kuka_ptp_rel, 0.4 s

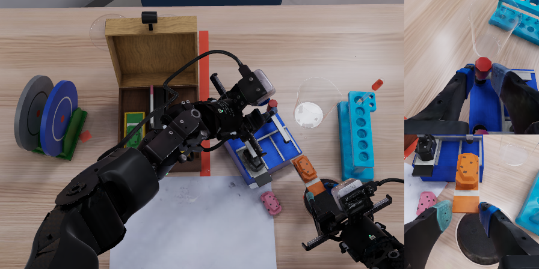R joints -12 54 -40 82 39 2 19, 246 -194 70, 76 40 -50, 47 -88 0, 28. L joints -46 3 69 29 -33 -24 0, 393 -115 107, 40 -76 -51, -88 -47 -1, 16. Camera 29 10 901, 36 0 -93, -1 -100 0

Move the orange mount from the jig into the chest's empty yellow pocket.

R: PTP_REL {A1 0.47, A2 -0.28, A3 -0.28, A4 -0.47, A5 -0.35, A6 0.80, A7 -0.09}
R: GRIP(0.3)
L: PTP_REL {A1 -0.27, A2 1.55, A3 0.59, A4 -4.08, A5 0.65, A6 -0.93, A7 -2.63}
L: GRIP(10.2)
